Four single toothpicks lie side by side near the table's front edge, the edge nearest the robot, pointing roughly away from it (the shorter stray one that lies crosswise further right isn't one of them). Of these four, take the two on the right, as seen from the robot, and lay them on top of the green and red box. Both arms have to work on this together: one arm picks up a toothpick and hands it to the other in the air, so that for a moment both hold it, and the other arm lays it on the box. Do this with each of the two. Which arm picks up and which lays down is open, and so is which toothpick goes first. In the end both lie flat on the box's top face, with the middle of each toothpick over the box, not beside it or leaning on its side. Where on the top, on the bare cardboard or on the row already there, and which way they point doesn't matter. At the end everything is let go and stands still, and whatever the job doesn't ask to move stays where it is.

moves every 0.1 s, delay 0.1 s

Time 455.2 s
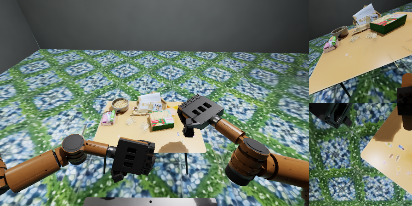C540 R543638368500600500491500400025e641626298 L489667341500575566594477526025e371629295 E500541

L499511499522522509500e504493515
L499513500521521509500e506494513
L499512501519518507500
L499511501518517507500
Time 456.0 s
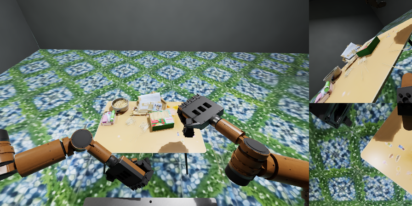C540 R543638368500600500491500400025e641626298 L488676341528537589596498471025e373623306 E500541

L500503501
hold
hold
hold
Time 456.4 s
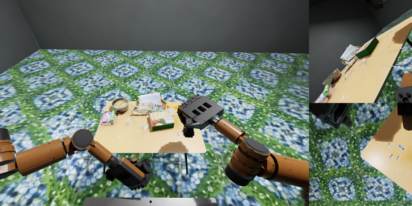C540 R543638368500600500491500400025e641626298 L488677342530535589595500468025e373622306 E500541

hold
L502501505
L503501510
L503500512
L502500513
L502500510
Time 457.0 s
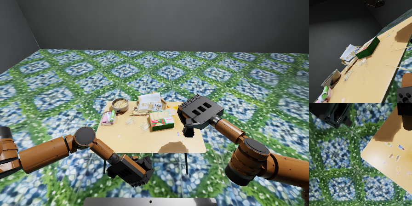C540 R543638368500600500491500400025e641626298 L489677346530535589595500468025e375622308 E500541

L502500507
L501500504
hold
hold
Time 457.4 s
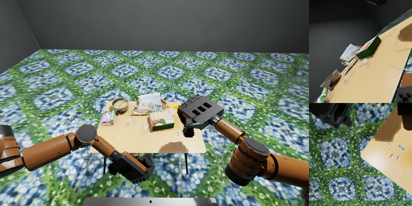C540 R543638368500600500491500400025e641626298 L489677348530535589595500468025e377621309 E500541

hold
hold
L501500500
L501500500500500500492
L500500500500500500492
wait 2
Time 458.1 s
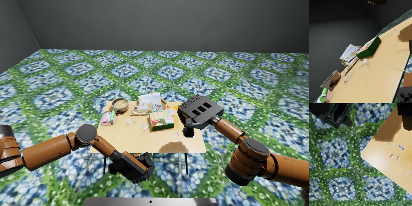C540 R543638368500600500491500400025e641626298 L489677348530535589595500468016e377621309 E500541

hold
L500501500500500500493
L500501500500500500493
hold
hold
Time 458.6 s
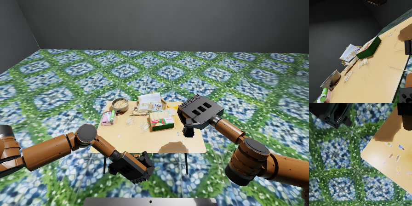C540 R543638368500600500491500400025e641626298 L489677348530535589595500468007e377621309 E500541

hold
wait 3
L500498500
L500496500
L500495500
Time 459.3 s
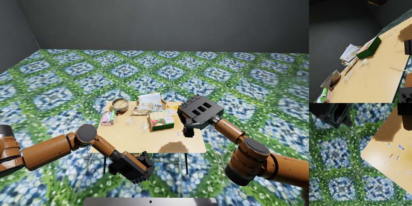C540 R543638368500600500491500400025e641626298 L489676348530535589595500468007e377621309 E500541

L500495500
L500497500
hold
hold
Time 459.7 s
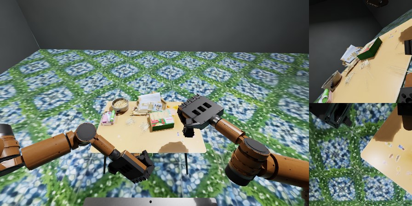C540 R543638368500600500491500400025e641626298 L490675348530535589595500468007e377620310 E500541

hold
R496501499 L500496500503503502500
R492501499 L500491500506505504500
R489500499 L501487502507506506500
R488500499500499500500 L501487502508507507500
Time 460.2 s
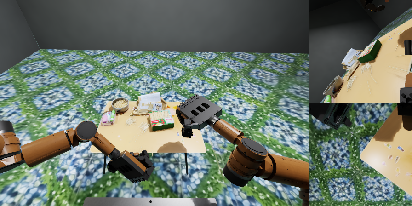C540 R541639368500600500491500400025e639626299 L489672348533531589593506463007e377618312 E500541

R487501498 L502486502509508507500
R487501498 L502485502509509507500
R486501498 L502485504510509508500
R485502499 L502486504510509509500
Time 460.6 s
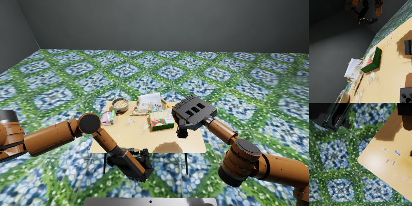C540 R535639367500600500492500400025e634626300 L490667349541524588586522454007e381611319 E500541

R484502499 L503487504514513511500
R484502499500499500500 L503488506517516514500
R484502499 L504488508519518516500
R484502499 L505487510521520517500
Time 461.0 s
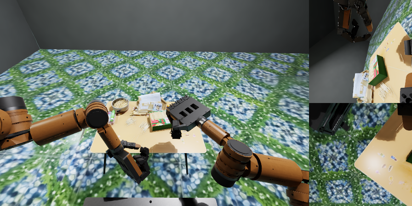C540 R530640367500600500493500400025e629626300 L490662350553516583571545446007e387603325 E500541

R484502499 L506488512522520518500
R484503499501499501500 L506489513522520519500e534479500
R484503499 L506490513522520518500e532485495
R485503499 L505493512521519518500
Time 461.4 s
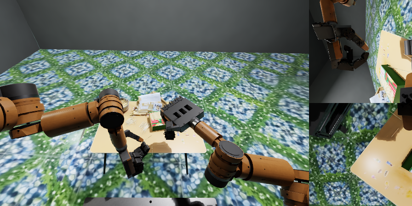C540 R523641367499600500493500400025e624626301 L491658356573509567537578449007e401592328 E500541

R484503499 L504495511518516515500
R484503499e489494509 L504496510515514512500
R485503499e491493511 L503498510513512511500e513501492
R486503501500499499500 L504498510512511510500e512506490
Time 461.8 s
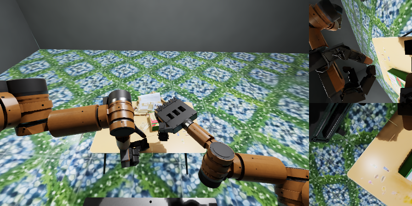C540 R515642366499600500493500400026e618624303 L493655361587513548502596471007e411586326 E500541

R487503500 L503500507511510509500
R487503500 L502499507511510509500
R488504500 L502498508510509509500
R489503500e493493509 L502498508509508508500e506507493
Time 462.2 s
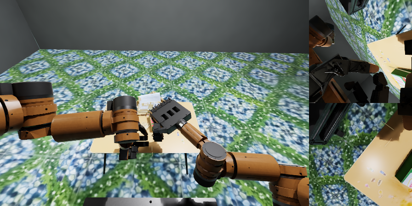C540 R510644366500600500494500400026e614622305 L494655365591519536485598488007e415586323 E500541

R489503501e494492511 L502499506508508507500e503511492
R491503502 L501501504507506506500
R492503501 L501500503504503503500
R492503501
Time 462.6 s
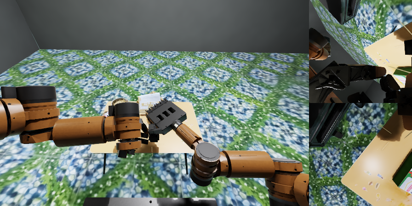C540 R506645366500600500494500400026e611620307 L495654368592524529475597501007e417588321 E500541

R495502500 Le499508497
Re501496506 Le499508497
Re502497506 L500502499
hold
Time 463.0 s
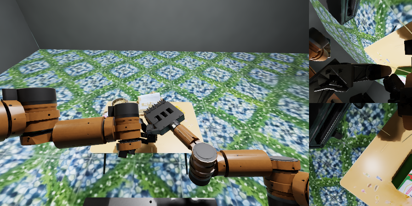C540 R504646366500600500494500400026e610619308 L495654368593524529474597501007e417590321 E500541

hold
hold
hold
hold
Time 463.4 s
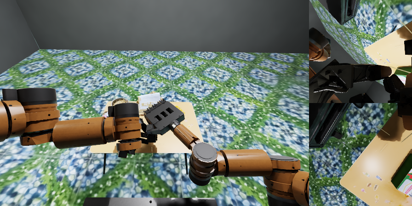C540 R504646366500600500494500400026e610619308 L495654368593524529475597501007e417590320 E500541

hold
hold
R501504502
R501508504
R502510504
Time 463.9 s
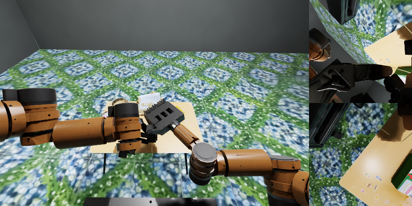C540 R504647367500600500494500400026e610619309 L495654368593524529474597501007e417590320 E500541

R502511503
R501510502e503496506
R500509502e502495507
R500505502
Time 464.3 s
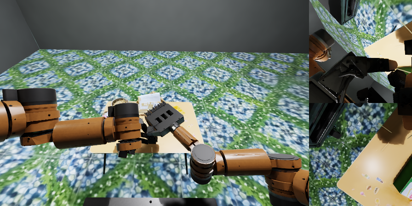C540 R504650368499600499494499400026e611618310 L495654368593524529474597501007e417590320 E500541

R501502500
hold
hold
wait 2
R500500500500500500489
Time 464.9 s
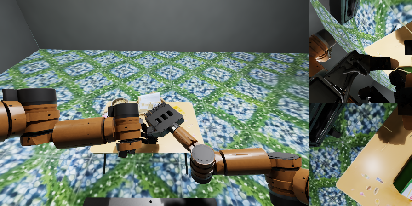C540 R504652368500600500494500400026e611618310 L495654368593524529474597501007e417590320 E500541

R500500500500500500489
hold
hold
hold
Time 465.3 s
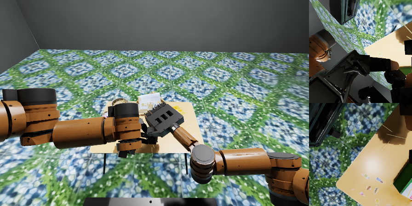C540 R504651368500600500494500400015e611618310 L495654368593524529474597501007e417590320 E500541

R500501500500500500493
R500501500500500500493
hold
hold
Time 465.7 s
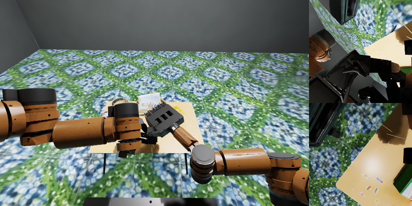C540 R504652368500600500494500400004e611618310 L495654368593524529474597501007e417590320 E500541

hold
hold
hold
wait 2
R505497500500501501520 L500500500500500500519
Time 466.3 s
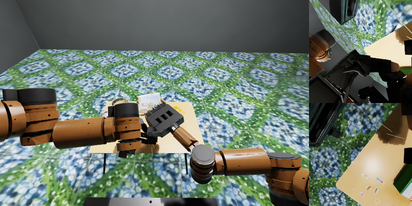C540 R504652368500600500494500400004e612618310 L495654368593524529474597501007e417590320 E500541

R511494501499502502520 L500500500500500500519
R515492501498503503506 L500500500500500500505
R516491501497504503500
R518493501497504503500 Le498510496
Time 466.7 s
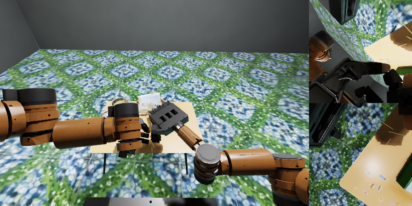C540 R509649368497600498491498400025e615619310 L495654368593524529474597501025e417590320 E500541

R520494500497504504500 Le498511495
R523498501491512512500 L499502499
R525501501484521520500e507511484
R526503500481525523500 L501498500499499500500
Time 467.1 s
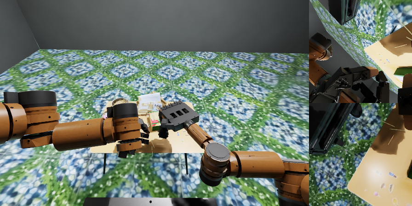C540 R519647369481597488477484404025e620622306 L495655367593524529474597501025e417592319 E500541

R526504499480527524500 L503497498499498499500
R526505498479528525500 L505497497498497497500e503508493
R526504497479528526500 L505497497497497497500e504509492
R525504497479527525500e499507484 L505498496497496497500
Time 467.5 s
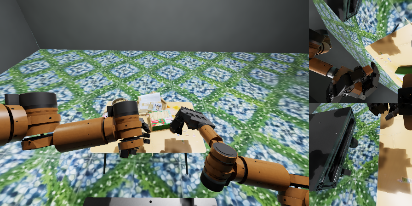C540 R529648369444580478456449426025e620627297 L496653367592523531476597499025e418593318 E500541

R524505497480527524500e500505489 L505497496498496497500
R523503497482525523500 L504497496498497497500
R521504496482524523500 L503498497498497498500
R520504497483522521500
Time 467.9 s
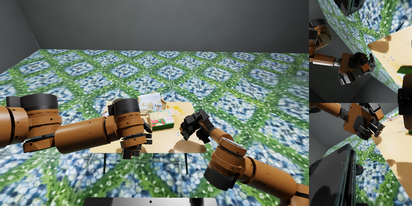C540 R541649368410542491462412470025e618630289 L499652365591519536482598494025e420593316 E500541

R518503496484520519500e502502497
R515502497486518517500e506501503
R514501498489516514500
R507501498494509507500
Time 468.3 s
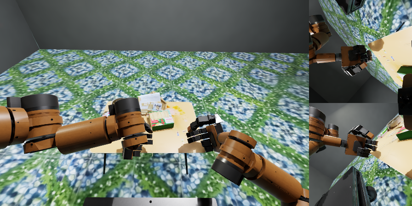C540 R547650367402518511482402497025e618632286 L499652365591519537482598493025e421593316 E500541

Re502500503
Re504500505
hold
hold
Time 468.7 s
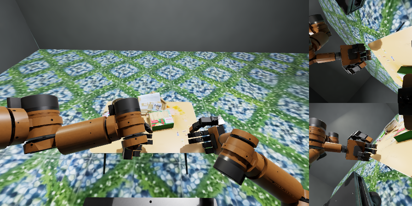C540 R549651367402513517488401504025e618632285 L499652365591519537482598493025e420593316 E500541

hold
L497500501
L493500502
L490501501
L489501501
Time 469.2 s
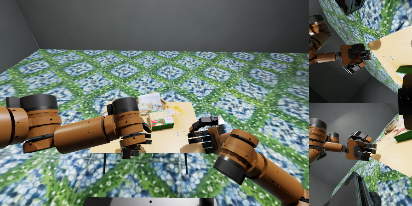C540 R549651367402513517488401504025e618632285 L497651365591519536482598493025e419594317 E500541

L490501501499500499500
L490501500498499498500
L489501494494493494500
L489501489490489490500
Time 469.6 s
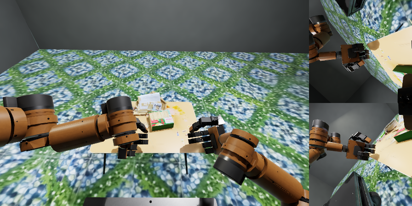C540 R549651367402513517488401504025e618632285 L493652365591517538485598490025e414596319 E500541

L490502483489488488500
L491502479489486487500
L498504478485484484500
L503505478482482482500
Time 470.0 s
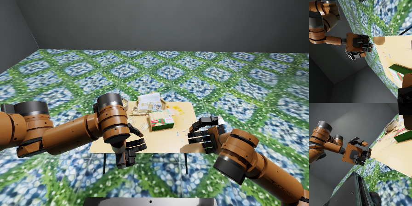C540 R549651367402513517488401504025e618632285 L489652357584508554509596472024e409603317 E500541

L510509477480478480500
L516513476479476477500
L519517476479476476500
L521519477478476477500
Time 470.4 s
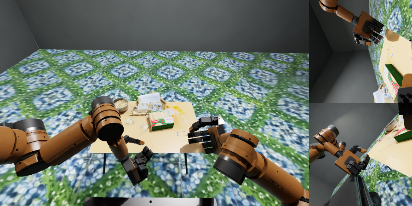C540 R549651367402513517488401504025e618632285 L494656348562503578551574457024e408613308 E500541

L520520482478476477500
L518520486479477477500e490521473
L512520492481480481500e487516481
L507519499485484485500
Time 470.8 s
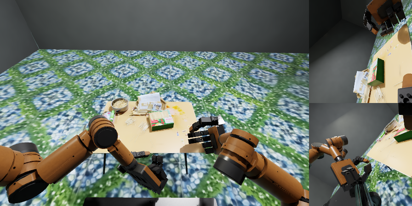C540 R549651367402513517488401504025e618632285 L503663341534514593586536464024e406623295 E500541

L506519502487486487500
L505519504488487488500
L503517505490488489500e490506495
L502515504490489490500e488505498
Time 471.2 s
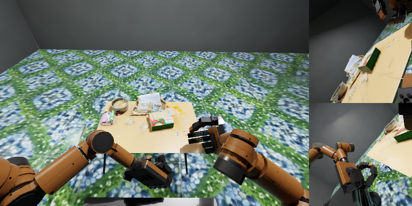C540 R549651367402513517488401504025e618632285 L506671342518526595597512479025e403627288 E500541

L500512503494493494500
L499510501496496497500
L500507501497498497500
L500506501498498498500e493500506
